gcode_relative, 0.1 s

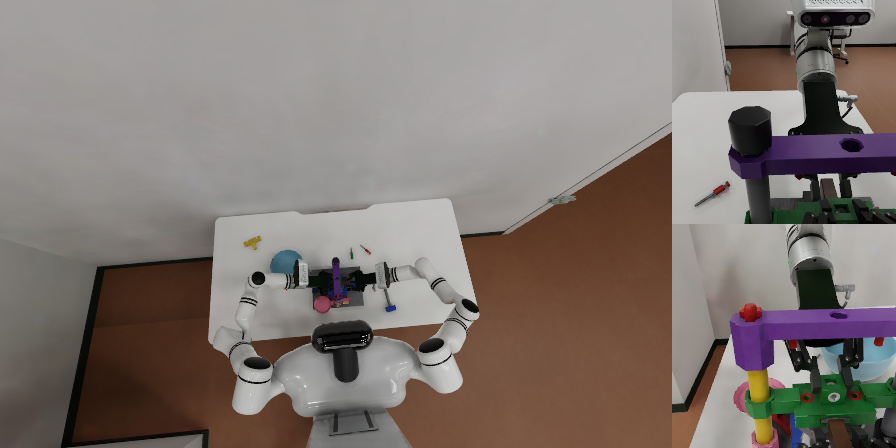R 290 -49 137, 1 87 -49, 100 -1 0, 26. L 292 8 162, -2 -87 -50, -100 2 0, 22. Camera 74 11 1396, 36 -2 -93, -10 -100 -1

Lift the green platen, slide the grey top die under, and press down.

T1 G91 G1 X0.4 Y-8.2 Z5.1 A0.0 B0.0 C0.0 S26.3
T2 G91 G1 X0.0 Y0.0 Z0.0 A0.0 B0.0 C0.0 S0.0
